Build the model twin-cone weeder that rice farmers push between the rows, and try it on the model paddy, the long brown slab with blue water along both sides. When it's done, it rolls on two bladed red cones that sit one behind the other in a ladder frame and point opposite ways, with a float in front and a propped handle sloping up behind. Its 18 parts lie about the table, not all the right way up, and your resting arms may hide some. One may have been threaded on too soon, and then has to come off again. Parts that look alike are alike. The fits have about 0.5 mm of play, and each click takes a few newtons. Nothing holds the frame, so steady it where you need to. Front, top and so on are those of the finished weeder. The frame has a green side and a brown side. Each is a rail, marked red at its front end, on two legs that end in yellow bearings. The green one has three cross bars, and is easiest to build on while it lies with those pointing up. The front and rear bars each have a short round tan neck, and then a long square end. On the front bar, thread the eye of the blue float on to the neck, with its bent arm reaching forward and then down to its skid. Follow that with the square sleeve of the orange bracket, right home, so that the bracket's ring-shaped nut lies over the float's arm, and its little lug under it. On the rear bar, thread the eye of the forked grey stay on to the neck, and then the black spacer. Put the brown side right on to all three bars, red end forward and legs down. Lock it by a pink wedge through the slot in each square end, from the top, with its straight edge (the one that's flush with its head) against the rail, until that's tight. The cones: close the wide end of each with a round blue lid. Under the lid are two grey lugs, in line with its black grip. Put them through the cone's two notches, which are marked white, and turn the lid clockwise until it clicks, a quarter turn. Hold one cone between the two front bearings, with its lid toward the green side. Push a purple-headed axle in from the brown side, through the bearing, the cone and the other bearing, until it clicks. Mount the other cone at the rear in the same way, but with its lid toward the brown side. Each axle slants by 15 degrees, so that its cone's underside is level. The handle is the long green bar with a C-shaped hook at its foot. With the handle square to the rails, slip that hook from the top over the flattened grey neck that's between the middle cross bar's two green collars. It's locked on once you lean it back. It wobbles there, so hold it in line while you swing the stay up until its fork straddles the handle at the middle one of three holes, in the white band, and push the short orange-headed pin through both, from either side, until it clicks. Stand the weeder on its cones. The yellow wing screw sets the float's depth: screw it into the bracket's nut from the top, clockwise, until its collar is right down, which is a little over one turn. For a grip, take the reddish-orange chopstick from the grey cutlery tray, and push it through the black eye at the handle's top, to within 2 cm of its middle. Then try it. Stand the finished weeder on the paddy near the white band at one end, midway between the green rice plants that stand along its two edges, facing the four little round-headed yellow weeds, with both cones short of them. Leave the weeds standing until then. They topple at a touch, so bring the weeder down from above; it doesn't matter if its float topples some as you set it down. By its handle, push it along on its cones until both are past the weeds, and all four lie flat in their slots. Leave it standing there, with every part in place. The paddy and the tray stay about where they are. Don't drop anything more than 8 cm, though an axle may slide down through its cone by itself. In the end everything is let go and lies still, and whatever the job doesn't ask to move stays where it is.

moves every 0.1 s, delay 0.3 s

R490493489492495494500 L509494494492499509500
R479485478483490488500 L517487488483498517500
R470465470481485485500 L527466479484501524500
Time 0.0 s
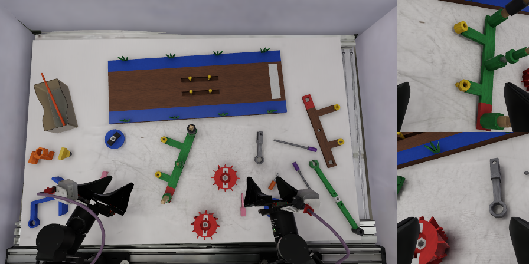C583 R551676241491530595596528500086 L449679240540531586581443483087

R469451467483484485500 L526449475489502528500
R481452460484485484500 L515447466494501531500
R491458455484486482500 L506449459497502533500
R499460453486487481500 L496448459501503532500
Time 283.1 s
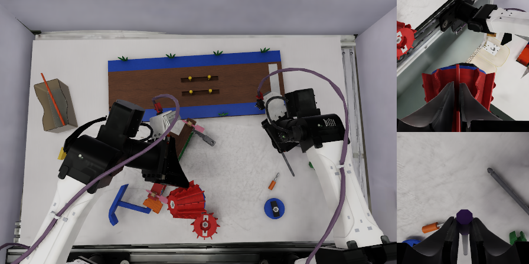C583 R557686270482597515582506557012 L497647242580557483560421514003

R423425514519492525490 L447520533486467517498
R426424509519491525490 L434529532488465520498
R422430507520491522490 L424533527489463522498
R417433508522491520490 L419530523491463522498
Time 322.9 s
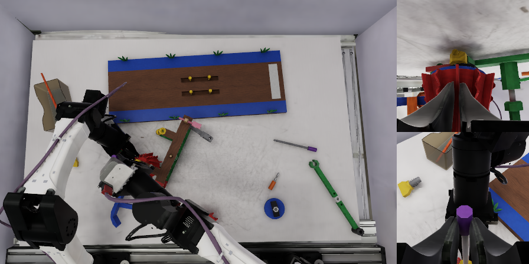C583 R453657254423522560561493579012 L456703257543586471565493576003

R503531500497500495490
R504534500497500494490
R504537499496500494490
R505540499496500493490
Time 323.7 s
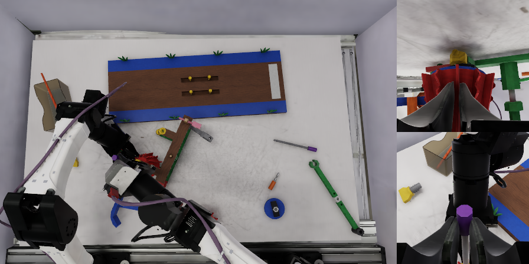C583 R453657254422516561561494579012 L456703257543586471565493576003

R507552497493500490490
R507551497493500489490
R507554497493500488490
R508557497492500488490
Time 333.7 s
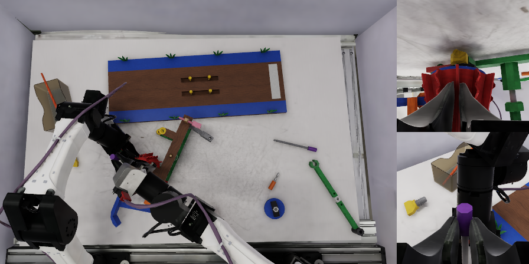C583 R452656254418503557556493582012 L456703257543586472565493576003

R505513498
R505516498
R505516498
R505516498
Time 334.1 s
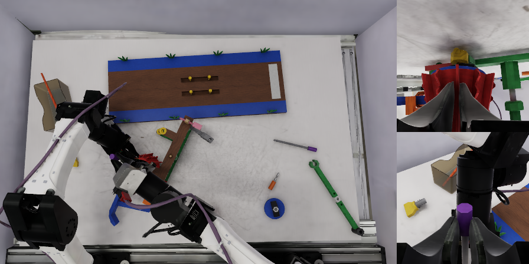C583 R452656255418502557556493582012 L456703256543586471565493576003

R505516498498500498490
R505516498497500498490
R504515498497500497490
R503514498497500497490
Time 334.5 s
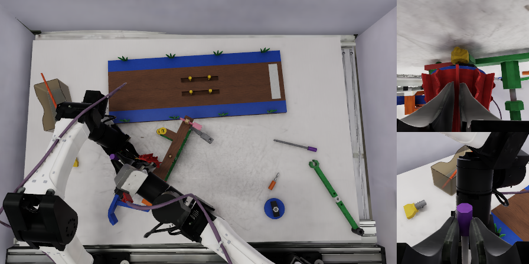C583 R452656254418500557556493582012 L456703256543585471565493576003

R503515499496500496490
R503514499496500496490
R500500500500500500490
hold
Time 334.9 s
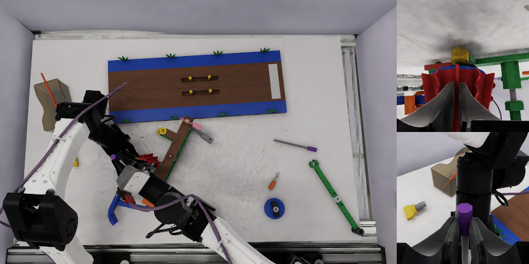C583 R452656254418498557557493582012 L456703256543585471565493576003

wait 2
R500500500500500500514
R500500500500500500509
R500500500500500500508
R499493501
R498486502502500504500
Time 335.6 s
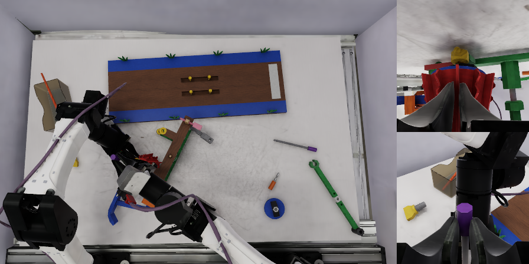C583 R453658254418500557557493582022 L456702256543585471565493576003

R498485502503500504500
R498485501503500504500
R498485502503500504500
R498486501502500504500
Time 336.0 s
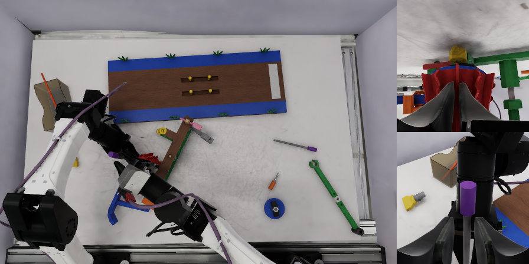C583 R453660254418503557556493582021 L456702257543585471565492576003

R498487501502500503500
R498489501502500503500 L497501500
R499492501 L496501501
R500495500 L495501502
L496501503
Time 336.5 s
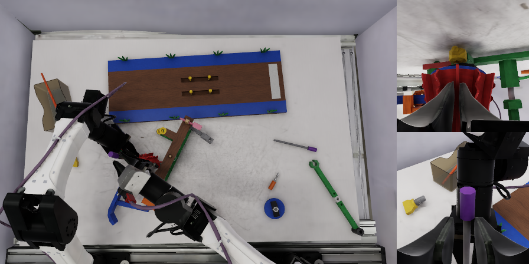C583 R453658254418500557557493582021 L456702257544585471565492576003

L496500503
L496500502
L496500501
L496500501
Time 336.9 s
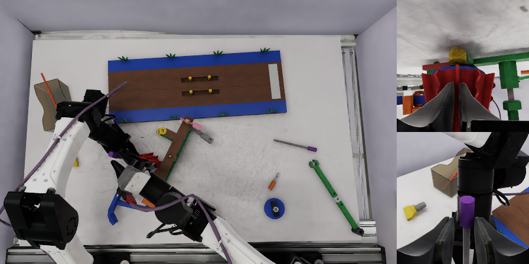C583 R452656254418498557557493582021 L456703257544585471565493576003

L496500501
L496500501
L496500501
L497500500
hold
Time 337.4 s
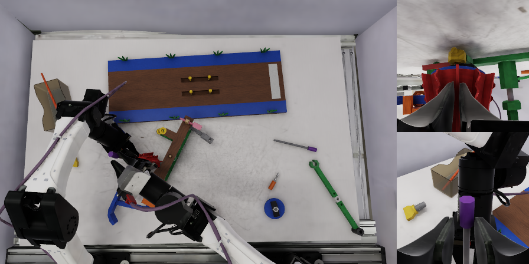C583 R452656254418498557557493582021 L456703257544585471565493576003

hold
hold
R501512499492500489508
R502523497484501480508 L499501499
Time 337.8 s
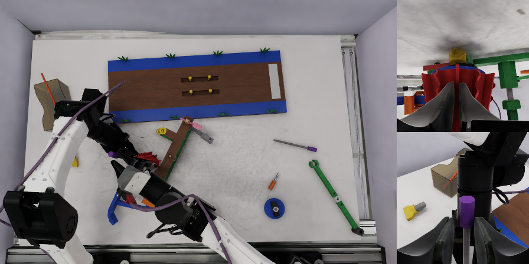C583 R452656254418498557557493582021 L455703258544585471565492576003

R503521497481501475514
R505516496480502474509 L498501499
R507515494480502474515 L498501499
R508518492479502474509 L497501500
R508525491478502473515 L498501500
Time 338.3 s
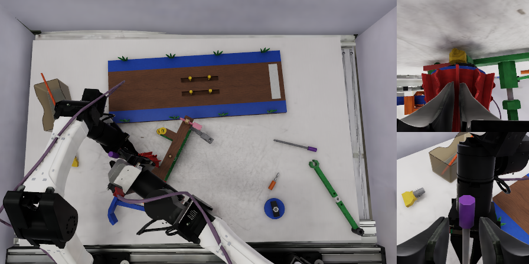C583 R451657255419516556556493582035 L455703258544585471565492576003

R508535491477502471509 L498501500
R503533495480501474513
R498523499484501479508
R500520497488501485506
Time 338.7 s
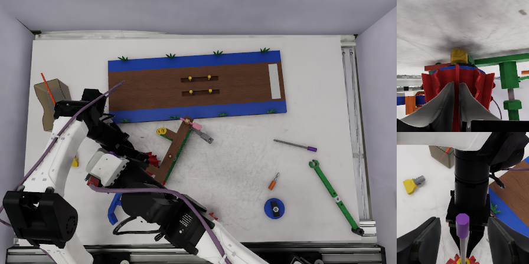C583 R451650256424536555556494582052 L455703257543585471565492575003

R503521493491501489500
R508526490492501491500
R506522492494500493500
R503517495496500495500
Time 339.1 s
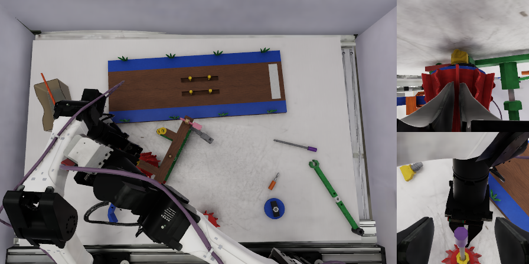C583 R449650258430549552556494582059 L455703257543585471565493576003

R501515495496500496500
R500514496497500497500
R500511498498500498500
R499508499
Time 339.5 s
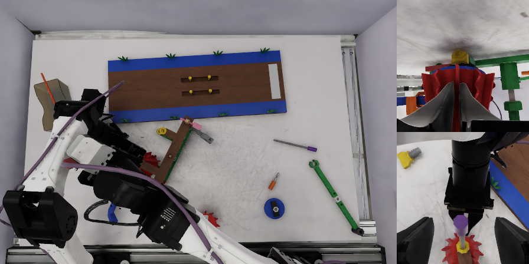C583 R450653257432553550556494582059 L454703257543585471565493576003

R499506499
R499506499
R499506499
R499503499
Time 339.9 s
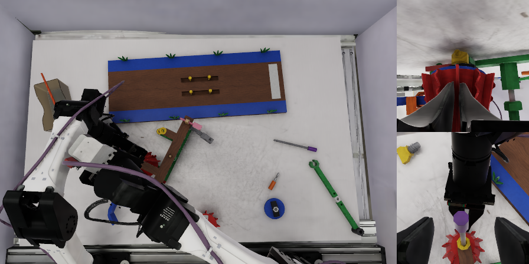C583 R451654257433555550557494582059 L454703257543585471565493576003

hold
R498497500
R498497500
R498497500
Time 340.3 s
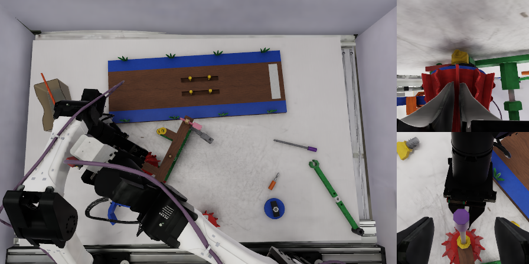C583 R451657257434557549557494582059 L454703257543585471565493576003

R498496500
R498496500
R498496500
R499497501
R499497501
R499497501
R500497501
R500498501
R500498501
R500498501500500500484 L501500500
R500498500500500500484 L502500500
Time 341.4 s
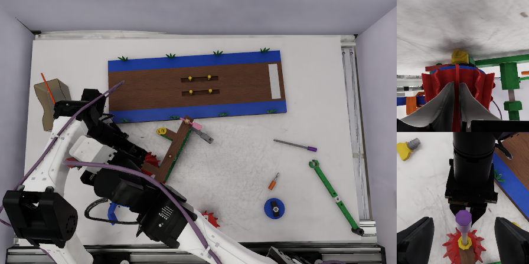C583 R451656256433556549556494582059 L454703257543585471565493576003

R500499500500500500471 L503500500
R500499500500500500482 L503500500
R500499500500500500471 L503500500
R500499500500500500483 L503500500
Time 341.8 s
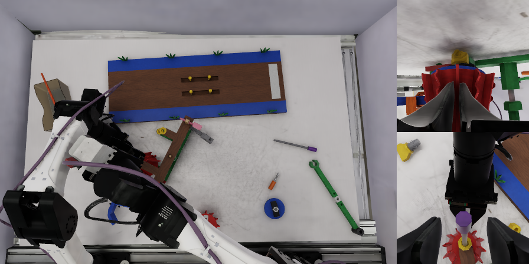C583 R450656257433556549556494582042 L454703257543585471565493576003

R500499500500500500488 L503500500
L502500500
hold
hold
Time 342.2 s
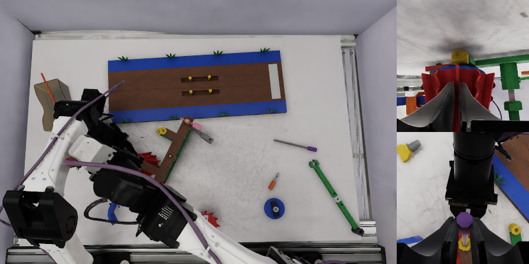C583 R450656257433556549556495582013 L454703257543585471565493576003

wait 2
R501501499 L501500501
R501502499 L502500503
R502503499 L500500503
R502504499 L498500502
R504505500 L498500499
R505506501 L498500497
R506507500 L500500496
R508507499 L503499495
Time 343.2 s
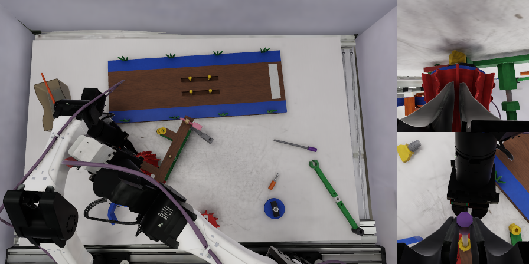C583 R450656257433556549556495582013 L455703258543585471565492576003

R509507497 L503500496
R500500500500500500500 L500500500
R500500500
hold
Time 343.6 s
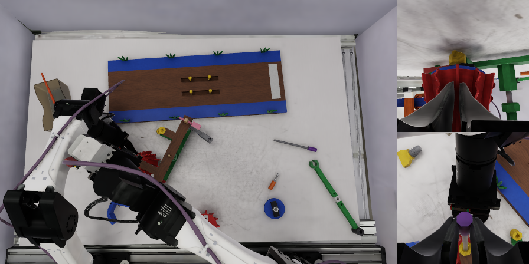C583 R449656257432553550556495582013 L455703258543585471565492576003

R501500502
R501500502
R501500502
R502499501 L500499498
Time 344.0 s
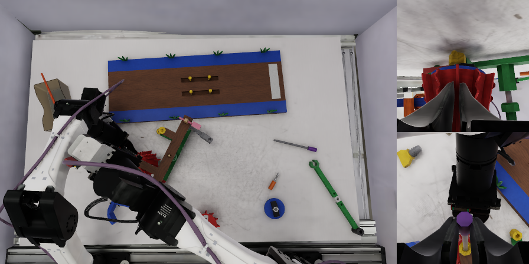C583 R449656257432554550556495582013 L455703259543586472565492576003

R503499500 L500499498
R504498499 L501498497
R506497499 L501498496
R507497497 L501498496
R508497496 L501498496
R508497496 L501498496
R508497495 L501498496
R509497495 L501498496
R509497495 L501498496
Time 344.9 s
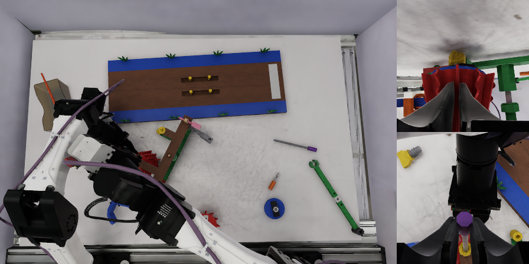C583 R449656257432553550556495582013 L455703259543585471565492576003

R508497495 L501498497
R506498497 L501498497
R504498498 L501498498
R503498499 L500498498
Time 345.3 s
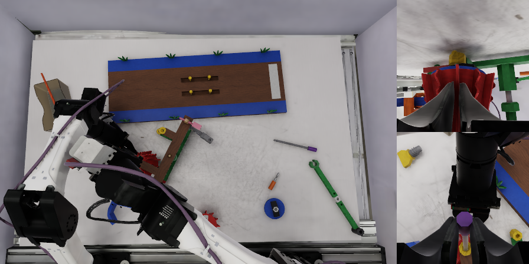C583 R450656257431553550556495582013 L455703258544585471565493576003

R503498499
R502498500
R501497500
R501496501
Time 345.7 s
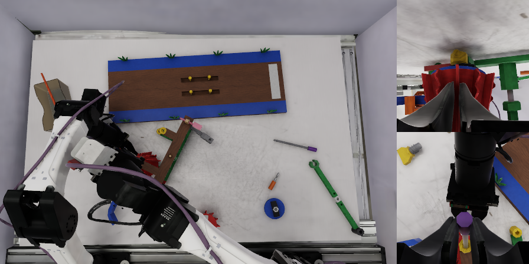C583 R450657256432554550556495583013 L455703257544585470564493576003

R500495501 L500498501
R499495501
R499495501
R499495501
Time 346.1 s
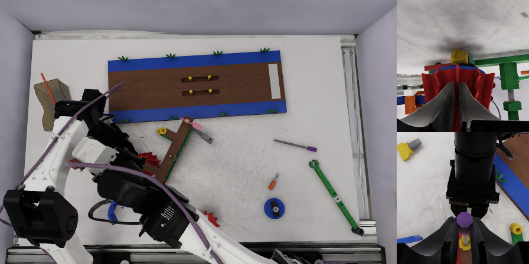C583 R451657256432555549556495583013 L455703257544585470565493576003

R499496501
R499496501
R498497501
R498498502
R498498502
R498499502
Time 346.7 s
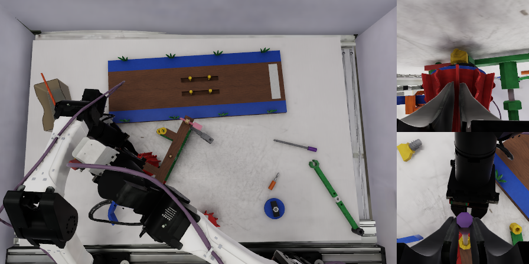C583 R451656256432555549556495583013 L455703257543585471565493576003

R498499502
R498499502
R498499501
R499499501
L499500502
R500500501 L497500503
R500502500 L497500503
R501503499500500499500 L497500503
R502504499 L498500503
R503506498499501498500 L498500502
R504506498 L499501502
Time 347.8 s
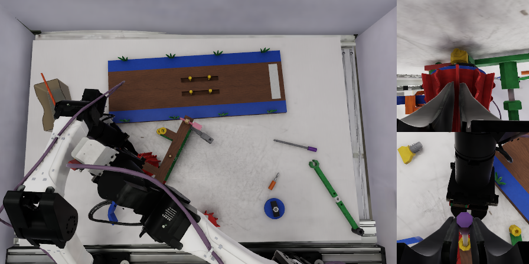C583 R451656256431553550556495583013 L455703257543585471565493576003

R504507497498501497500
R505508497498501497500
R506508497498501497500
R506509496497501496500
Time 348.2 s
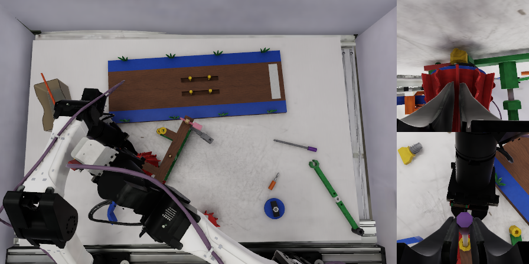C583 R451656256431553550556495583013 L455702258543586471565493575003

R506510496497501496500
R506510496497501496500
R506510496497501496500
R506510496497501496500
R506510496497501496500
R506509496497501496500
R506509496497501497500
R505507497498501497500
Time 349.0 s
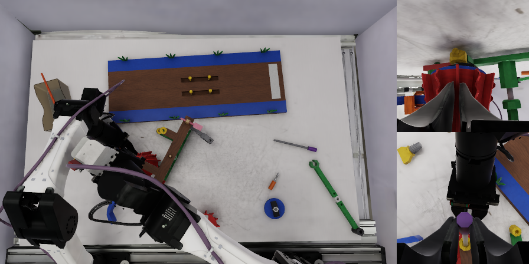C583 R451656256432554550556495583013 L455702258543586471565492575003

R503505498
R502503499
hold
hold
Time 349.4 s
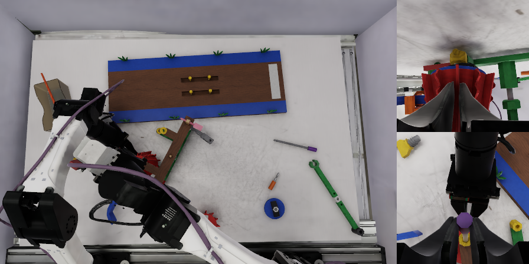C583 R452658255433557549556495583013 L454702258543586471565493575003

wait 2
R499501500
R498503501501500502500
R498505501
R497505502
R496504502
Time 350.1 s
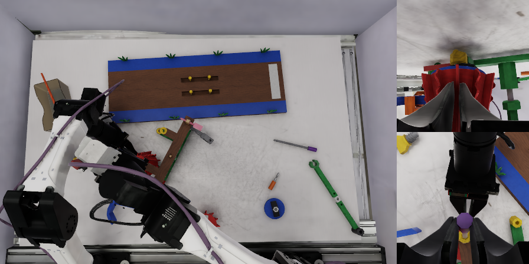C583 R453659255435558549557495582013 L454703258543585471565493576003

R497506502
R497508502
R497510502
R498511502
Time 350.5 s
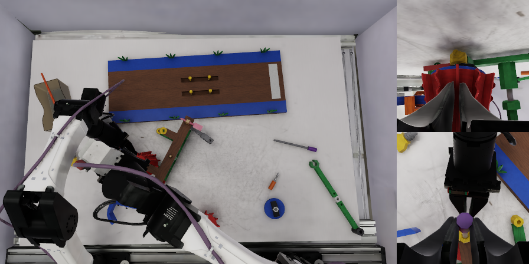C583 R453660255434557549557495582013 L455703258543585471565493576003

R499512501
R498508501
R498505502
R498503502
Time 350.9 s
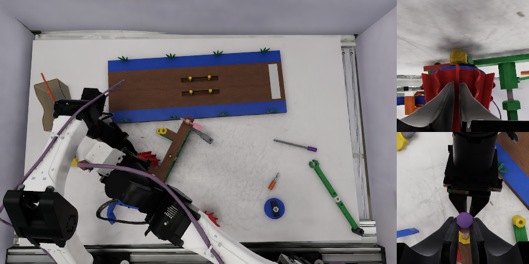C583 R453664255434557549557495582013 L455703258543585471565493576003

R498503502502499502500
R498503502502499502500
R498506502
R499507501
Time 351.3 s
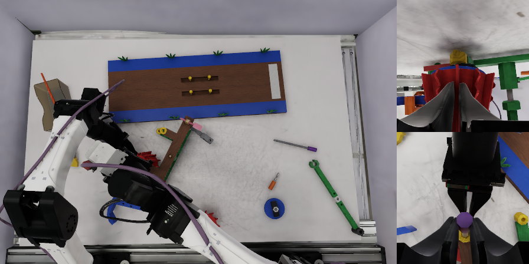C583 R454667255435557549557495582013 L455703258543585471565493576003

R499509501
R499508501
R499506501
R498504501501498502500
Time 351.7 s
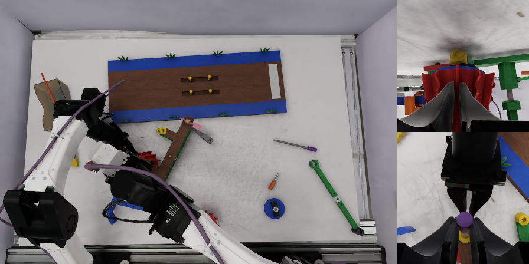C583 R455669254435557550557494582013 L455703258543585471565493576003

R498503502501498503500
R498503502501498502500
R499506501
R500508501
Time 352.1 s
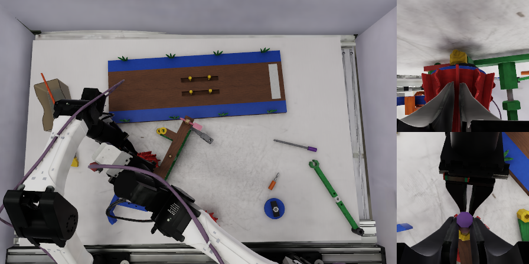C583 R455672254435557550557494582013 L455703258543585471565493576003

R500511500
R500509500
R500507500
R499504501
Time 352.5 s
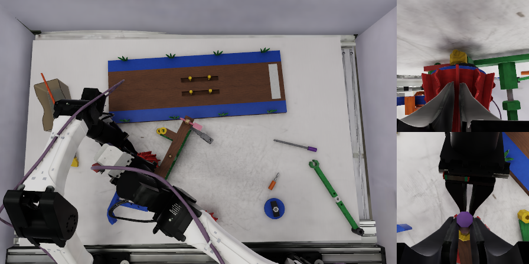C583 R455673254434556550557494582013 L455703258543585471565493575003

R499501501
R498500501
R498500501
R498500501
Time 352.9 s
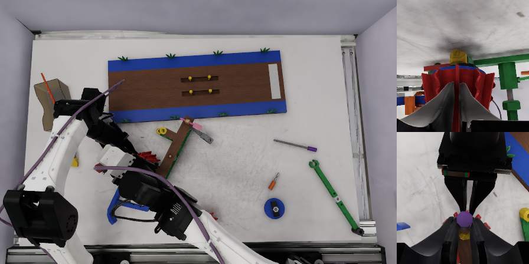C583 R456675254435557550557494582013 L455703258543585471565493575003

hold
hold
hold
hold
hold
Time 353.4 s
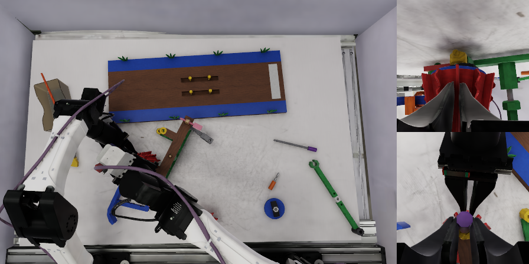C583 R456675254434557549557495582013 L455703258543585471565493575003

hold
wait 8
R499500501500500500487
R499500501500500500487
R499500501500500500488
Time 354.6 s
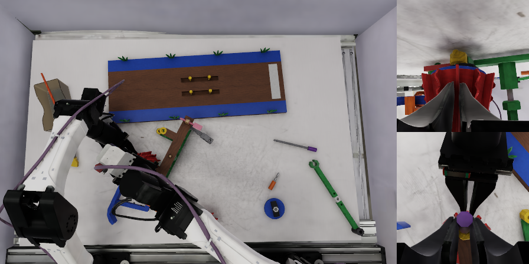C583 R456675254433557549556495583013 L455703258543585471565493576003

R499500501500500500488
R499500501500500500488
R500502501
R500504500
R501506500
R501508500
R501510500
R502511499
R503513499
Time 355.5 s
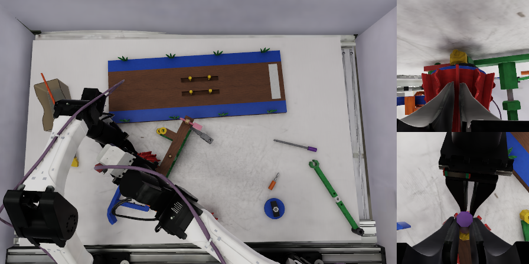C583 R456675254433556549556495583012 L454703258543585471565493576003

R503513499
R505513498499501498490
R506513497498501497490
R507513496497501496490
